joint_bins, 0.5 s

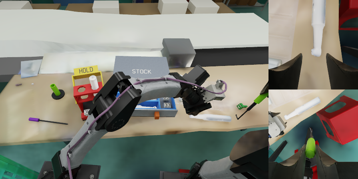R joints -39 85 110 -87 -6 -10, 222 -393 312, 44 -21 -87, -45 -89 -1, 17. L joints -55 134 112 -27 21 26, 297 -277 70, 5 -71 -70, -100 -4 -3, 45. Camera -69 -6 628, 64 3 -77, 7 -100 2

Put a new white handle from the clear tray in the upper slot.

128 128 128 128 128 128 0 128 128 128 128 127 128 132
